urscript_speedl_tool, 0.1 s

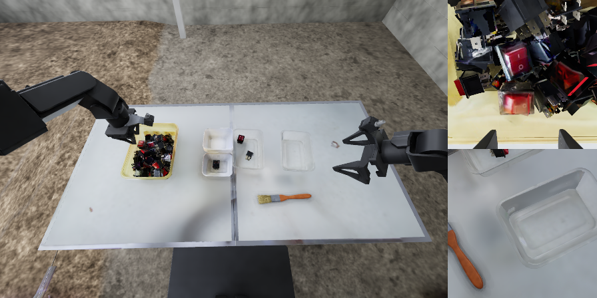R 327 445 234, -54 77 34, 53 1 85, 99. L -314 524 346, 5 100 -2, -2 -2 -100, 38. Base. Camera 640, -1 87 49, 100 1 0

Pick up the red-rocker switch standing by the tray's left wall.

speedl(in_tool([0.000, 0.000, 0.000, 0.00, 0.00, 0.00]), a=5) # right
rq_move(3) # right
speedl(in_tool([-0.038, -0.002, 0.021, 0.00, -0.03, -0.04]), a=5) # left
rq_move(159) # left
set_base([0.000, 0.000, 0.00])
